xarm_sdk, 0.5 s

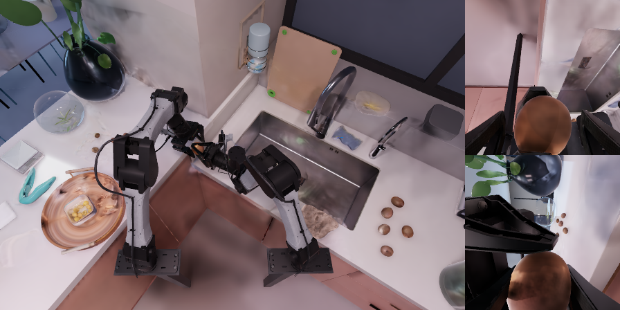R 380 104 104, 47 88 -2, 5 -5 -100, 43. L 383 102 108, -16 -40 -90, 88 -47 5, 70. Camera -135 -20 968, 49 -1 -87, -1 -100 1
right.set_servo_cartesian([380.2, 103.9, 103.9, -91.0, -3.7, -28.2])
right.set_gripper_position(374)
left.set_servo_cartesian([383.1, 101.9, 108.1, 177.0, 25.2, 61.0])
left.set_gripper_position(603)

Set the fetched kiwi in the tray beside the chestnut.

right.set_servo_cartesian([380.2, 103.9, 105.3, -90.8, -3.7, -28.2])
right.set_gripper_position(287)
left.set_servo_cartesian([382.8, 101.0, 106.1, 176.4, 24.9, 60.2])
left.set_gripper_position(332)
